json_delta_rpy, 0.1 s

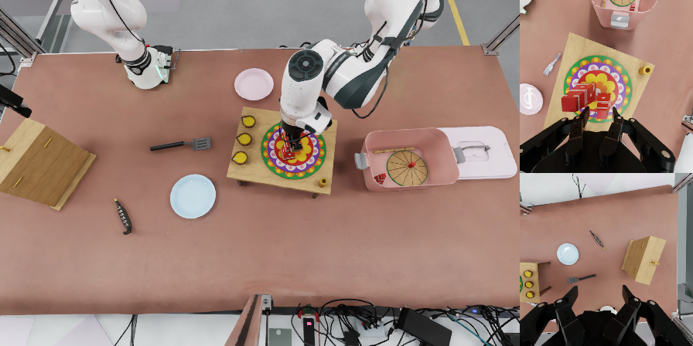R 515 -578 514, 0 3 -100, -12 -99 -3, 89. L 481 119 277, -2 1 -100, 98 17 -1, 51. Camera 869 35 1046, -34 -2 -94, 0 100 -2

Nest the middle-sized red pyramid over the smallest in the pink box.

{"left": {"position": {"x": -0.1, "y": 0.1, "z": -2.8}, "grip": 0.57}}
